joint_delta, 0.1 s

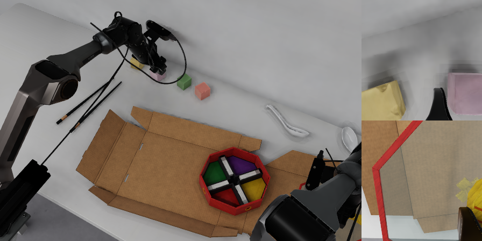R joints -21 101 -76 0 67 -113, 326 -417 118, 4 -1 -100, 100 5 4, 24. L joints -7 143 -128 -5 55 11, 583 198 54, 40 -13 -91, -30 -95 0, 54. Camera -201 -297 984, 54 28 -79, 46 -89 0

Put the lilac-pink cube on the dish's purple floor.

R500500500500500500486 L497518495505493502501
